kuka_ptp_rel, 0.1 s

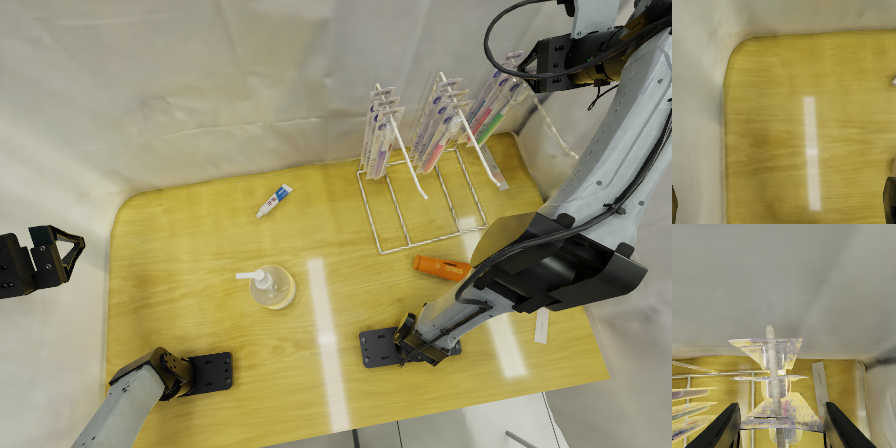R joints -39 109 128 -78 -26 -36, 383 -447 324, 64 4 -77, 7 -100 0, 41. L joints 23 62 92 -91 9 19, 191 279 327, 50 3 -86, 3 -100 -2, 98. Camera 39 -88 723, 32 -4 -95, -14 -99 -1

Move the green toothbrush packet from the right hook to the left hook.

R: PTP_REL {A1 -0.97, A2 0.16, A3 0.25, A4 -0.99, A5 -0.23, A6 -0.48}
R: GRIP(37.7)
